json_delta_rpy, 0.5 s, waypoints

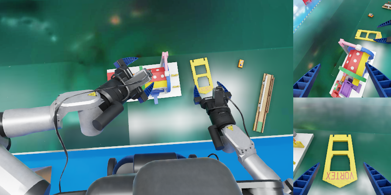R 378 -275 37, 86 9 -50, 11 -99 0, 101. L 397 22 278, 54 -56 -63, -82 -50 -27, 102. Camera 184 21 1071, 15 -1 -99, -6 -100 0

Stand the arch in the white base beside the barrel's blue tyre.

{"right": {"position": {"x": 45.3, "y": 8.5, "z": -24.0}, "rotation": {"roll": 0.4, "pitch": -0.1, "yaw": 0.2}, "grip": 1.00}, "left": {"position": {"x": 0.1, "y": 0.0, "z": 0.1}}}
